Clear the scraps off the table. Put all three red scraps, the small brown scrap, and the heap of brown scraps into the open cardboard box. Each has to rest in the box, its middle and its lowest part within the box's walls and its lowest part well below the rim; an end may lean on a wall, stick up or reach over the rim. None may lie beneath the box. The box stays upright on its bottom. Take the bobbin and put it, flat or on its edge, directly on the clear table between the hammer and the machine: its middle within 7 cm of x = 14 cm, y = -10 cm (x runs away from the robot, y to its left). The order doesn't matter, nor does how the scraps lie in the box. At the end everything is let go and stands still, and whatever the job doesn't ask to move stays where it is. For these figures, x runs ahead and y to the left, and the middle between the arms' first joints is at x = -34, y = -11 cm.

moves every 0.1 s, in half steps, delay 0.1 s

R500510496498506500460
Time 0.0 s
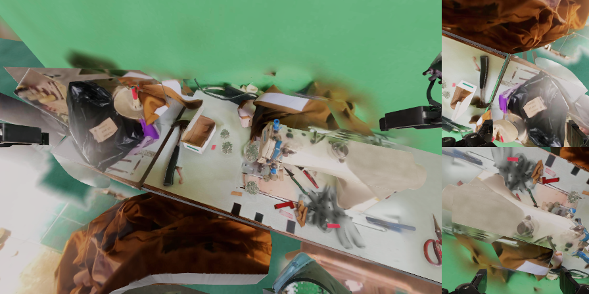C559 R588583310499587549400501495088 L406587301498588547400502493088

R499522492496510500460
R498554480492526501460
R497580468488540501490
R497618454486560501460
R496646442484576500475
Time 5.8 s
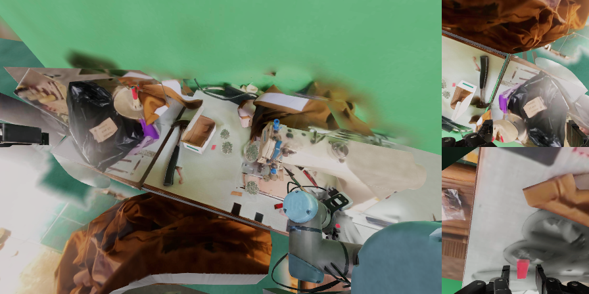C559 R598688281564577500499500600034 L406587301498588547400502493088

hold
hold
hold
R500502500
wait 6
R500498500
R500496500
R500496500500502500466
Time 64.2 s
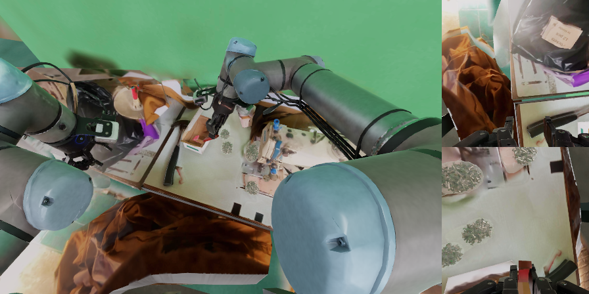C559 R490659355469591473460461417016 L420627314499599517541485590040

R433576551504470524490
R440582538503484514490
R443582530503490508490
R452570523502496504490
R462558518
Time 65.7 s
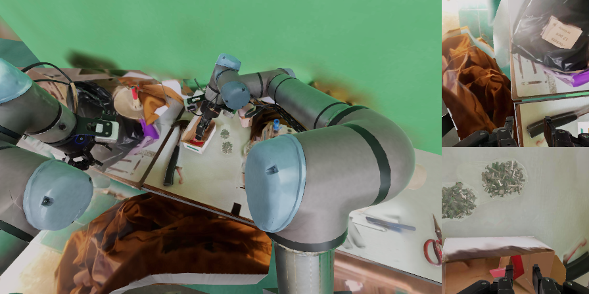C559 R477676363463588471474460412026 L420627314499599517541485590040

hold
hold
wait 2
R508488497
R516476494
R533446487
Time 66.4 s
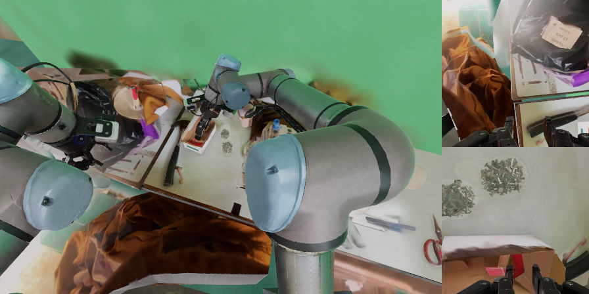C559 R477677363463588470475460412026 L420627314499599517541485590040

R548416479
R551408469502500498500
R552408461504502496500
R542426439511508491500
R534444418519512486500
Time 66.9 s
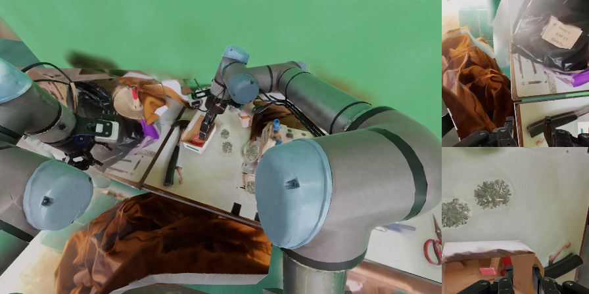C559 R483665359463588471474460412026 L420627314499599517541485590040

R524466383530522481500
R517484352538528478500
R519500331544534479521
R522512321546538481521
R543520325545538491521
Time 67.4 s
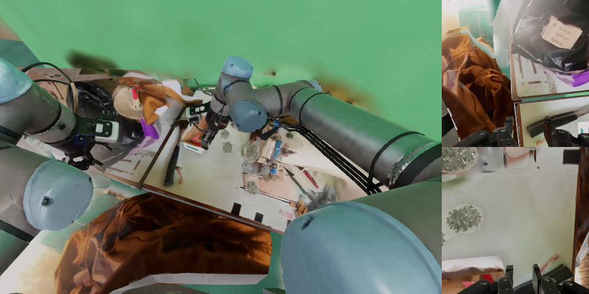C559 R487662339470595491460479411026 L420627314499599517541485590040

R560524333544538502520
R593526340542536516507
R617528344539536526500
R640530355534536535500
R653532362530534541500
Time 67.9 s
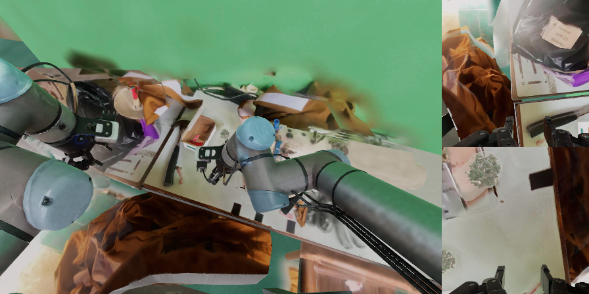C559 R499666314466592518444495418047 L420627314499599517541485590040

R660532390524530544500
R662532415521528544500
R656530456518520540500
R650528491518516538500
R646532534523508534500
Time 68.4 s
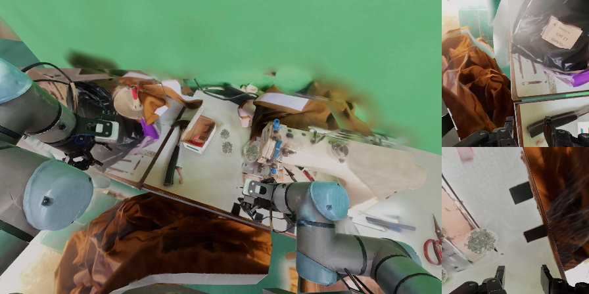C559 R524671301450580532434490425047 L420627314499599517541485590040

R647536568529504531500
R637540583537504524500
R625544588538504520500
R604540576538504514500
R582536560533504511500
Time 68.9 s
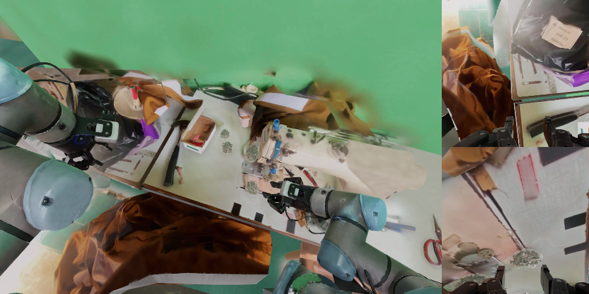C559 R544677311440566545434492425047 L420627314499599517541485590040

R559528542527504507500
R541522530521504506500
R528514519512504503500
R520510514508502503500
R513506509
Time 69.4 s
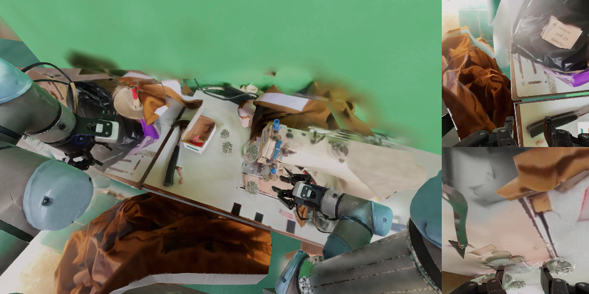C559 R551681317439558554433499426047 L420627314499599517541485590040

R507504505
R504502504
R504500504
R504500502
hold
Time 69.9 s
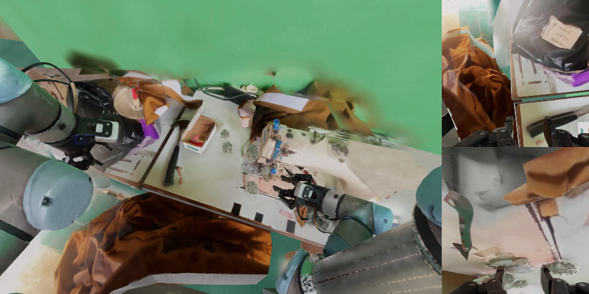C559 R552681317439557555433499426047 L420627314499599517541485590040

hold
hold
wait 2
R494502505
R489506509
R474516521
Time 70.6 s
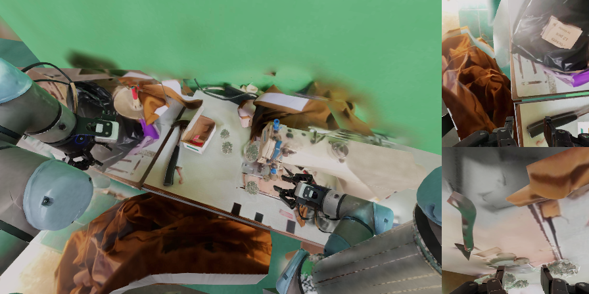C559 R552681318439557555433499426047 L420627314499599517541485590040

R461524530
R453526537
R450526539
R455522535
R463520530
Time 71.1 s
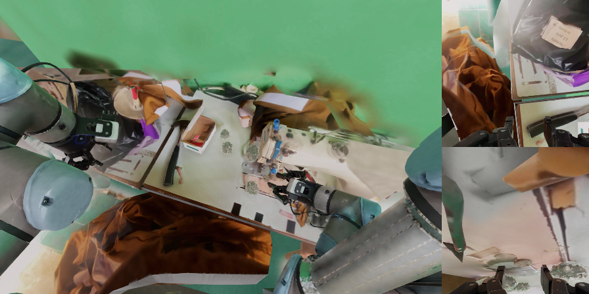C559 R546685323439557555433499426047 L420627314499599517541485590040

R472518521
R479516514
R487514509
R490512505
R494508503
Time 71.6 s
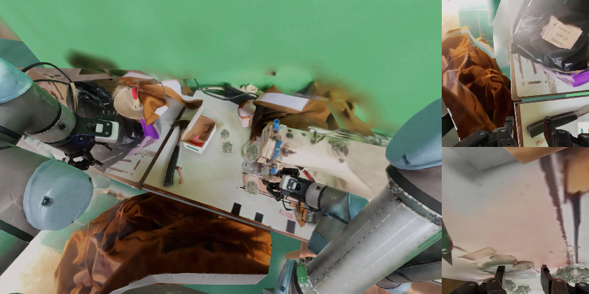C559 R543687326439557555433499426047 L420627314499599517541485590040

R496506502
R498504500500500500460
R498504500500500500460
R498502500500500500460
hold
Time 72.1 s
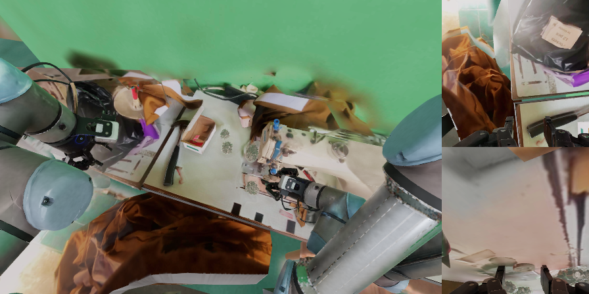C559 R542687326439557555433499426033 L420627314499599517541485590040

R500500500500500500467
R500500498500500500473
R500500498500500500473
R500500498500500500473
R507490491
R517482486
R519468472494502501490
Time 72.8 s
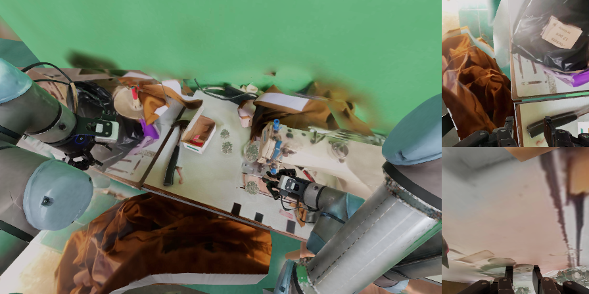C559 R543687325439557555433499426027 L420627314499599517541485590040

R518456460490504499490
R496446442476508500490
R475440426462512500490
R443438411452518499490
R416440402444524500490
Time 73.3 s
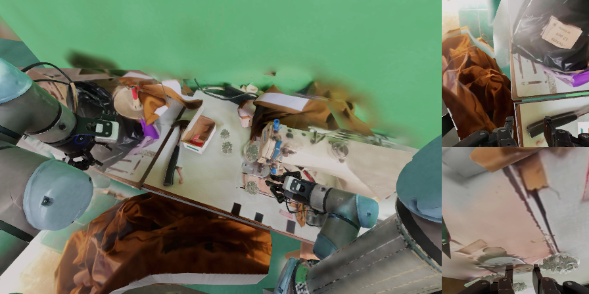C559 R543680318441563550430491429027 L420627314499599517541485590040

R398450410449526497490
R388460421457528496490
R380472450475526494490
R377480472491522495490
R367486515511518493490
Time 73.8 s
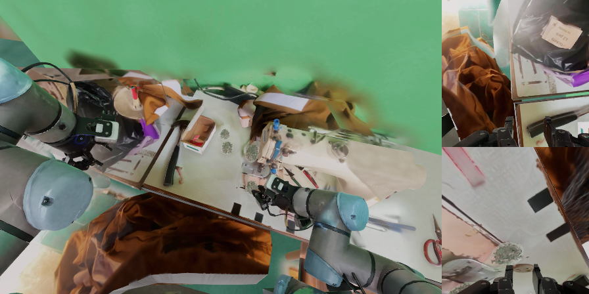C559 R527674306448575542421478442027 L420627314499599517541485590040

R356490549525514493490
R352494585538512494490
R350498611544508496490
R363504620544506500490
R376512623542506500490
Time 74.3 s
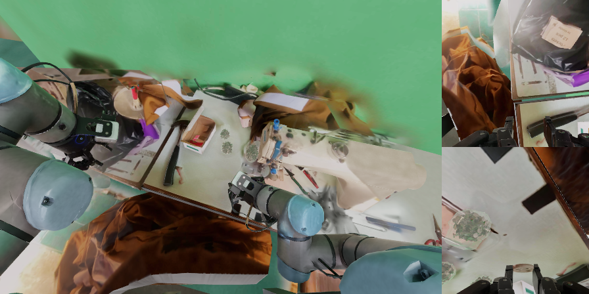C559 R506673317455570556417490445027 L420627314499599517541485590040

R396524609536504502490
R415536595530504501490
R439550568522502502490
R458562546514502501490
R475562527508502501490
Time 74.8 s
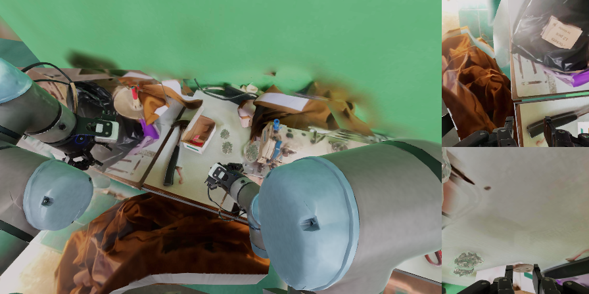C559 R493679332456559567416499446027 L420627314499599517541485590040

R485558514
R493546507
R496536504
R498526502
R498518502
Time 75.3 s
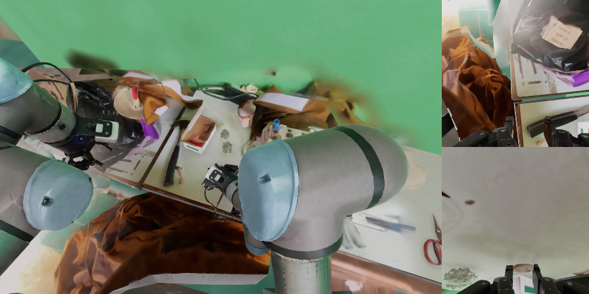C559 R491686333456558568416500446027 L420627314499599517541485590040

R498510500
R498506500
R498502500502500500515
R498500500502500500515
R498500500502500500515
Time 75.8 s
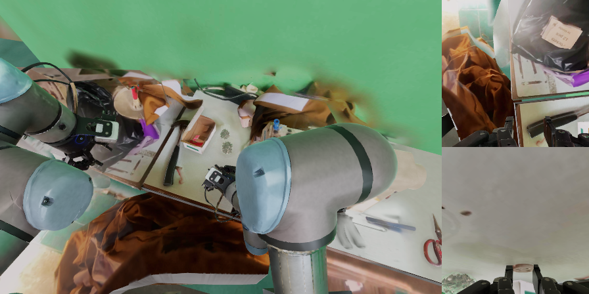C559 R491687333456558569416500446029 L420627314499599517541485590040

R500500500500500500515
R500500500500500500511
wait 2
R500486500
R500474500
R502448498
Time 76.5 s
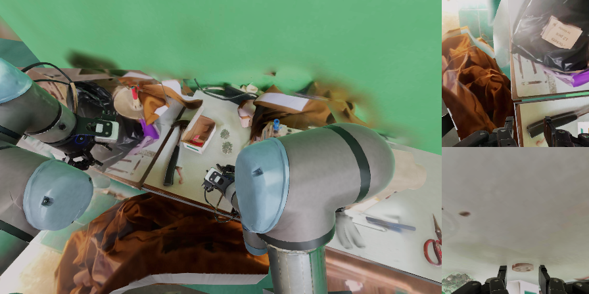C559 R491686333456558569416500446042 L420627314499599517541485590040

R506426495498500500500
R520424482492504501500
R533428469486510499500
R562442439476518500500
R588456417466528499500
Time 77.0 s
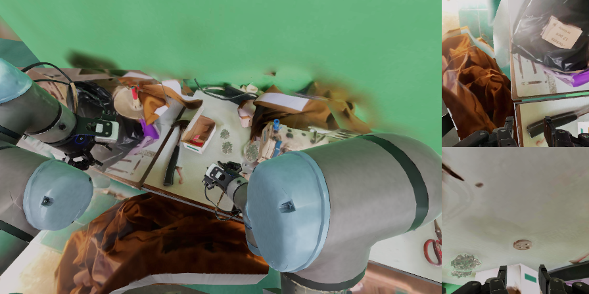C559 R494677331457560567415498448042 L420627314499599517541485590040

R618470396458536498507
R639482384451542497507
R659492382447546497507
R671500382443548496507
R680504388443550496500
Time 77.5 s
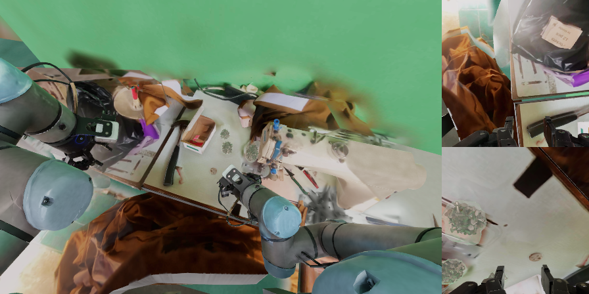C559 R513673316471576558406489468049 L420627314499599517541485590040

R686506391443550494500
R689508397445552491500
R691508398447552491500
R687508403449552489500
R682508407452552487500
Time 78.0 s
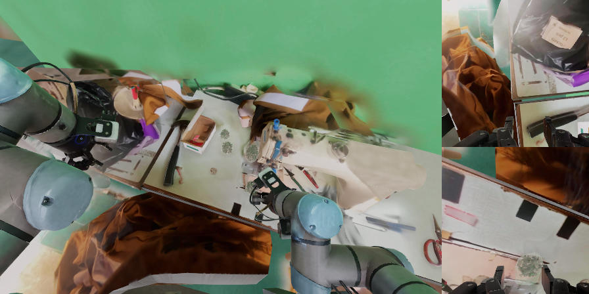C559 R542674301488591539401488498049 L420627314499599517541485590040

R663508417459548488500
R644504429465542487500
R615502444471534489500
R592502457477526490500
R567500469483520494500
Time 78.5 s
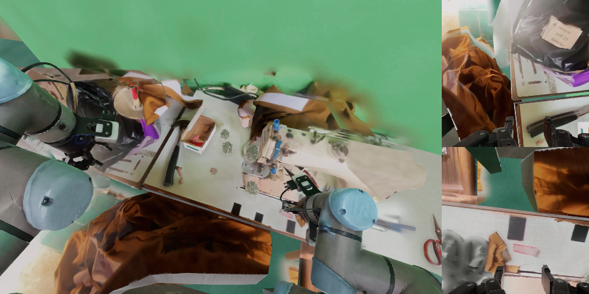C559 R564675290501598522402496521049 L420627314499599517541485590040

R548500477489514495500
R533500485494510497500
R521500490496506496500
R514500495
R508498497
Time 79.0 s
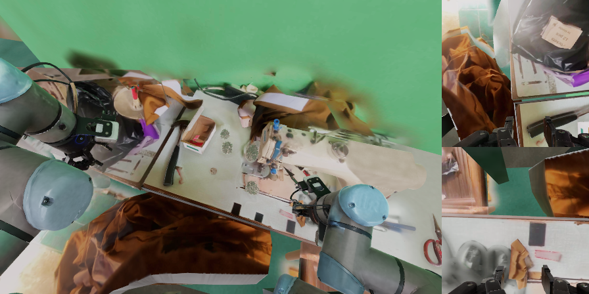C559 R570675287504598517404499527049 L420627314499599517541485590040

R506498499
hold
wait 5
R500508500
R498514502
R500534504
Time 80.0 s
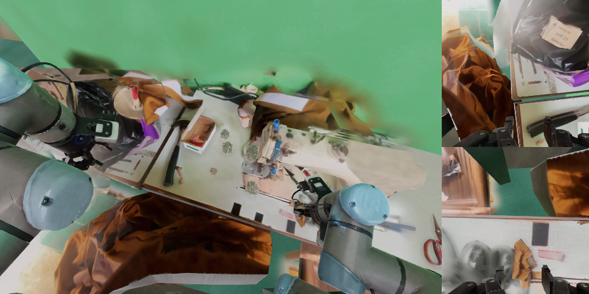C559 R571675287505598517404500528049 L420627314499599517541485590040

R499554506500502502500
R499564508
R499568508
R499560508
R499552506
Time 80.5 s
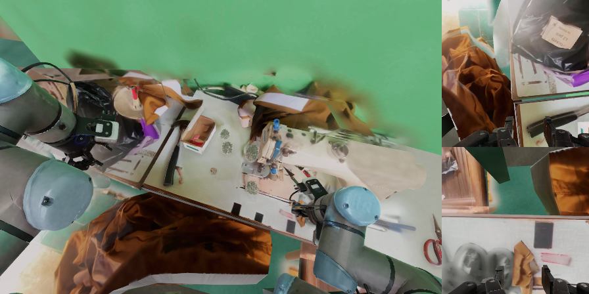C559 R571683288505598517404500529049 L420627314499599517541485590040

R498540504
R498532502
R498524502
R498518500
R498512500
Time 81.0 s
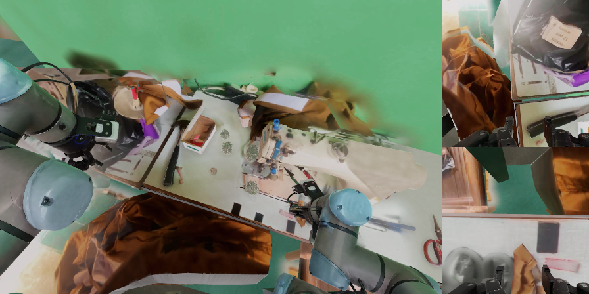C559 R571688289505598517404500529049 L420627314499599517541485590040

R498506500
R498504498500502500460
R498504498500500500460
R498502498500500500460
hold
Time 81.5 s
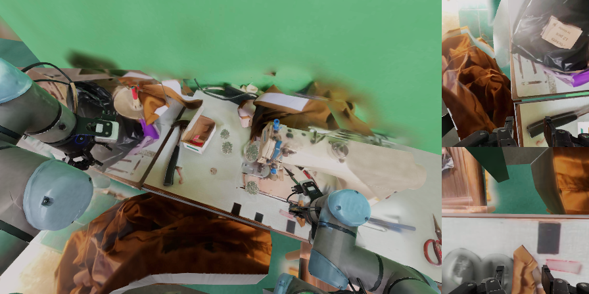C559 R571689289505598517404499529035 L420627314499599517541485590040

R498500500500500500465
R500500500500500500471
R500500500500500500471
R500500500500500500471
hold
R500486498
R500472496
R487452495500498498490
